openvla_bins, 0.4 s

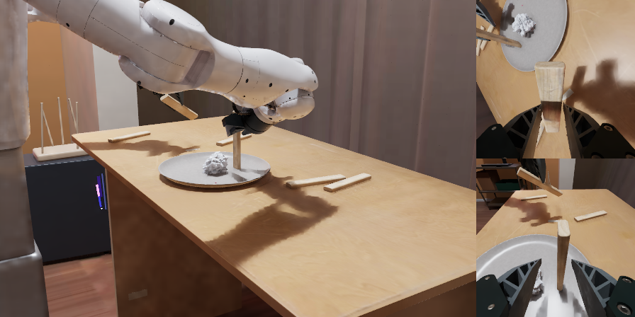R -3 -60 1218, -41 30 86, 88 -13 46, 39. L -162 -147 1398, 46 89 0, -83 43 36, 24. Camera 370, -1 -96 -27

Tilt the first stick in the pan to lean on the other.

129 128 128 128 128 127 0 146 139 91 90 95 136 0
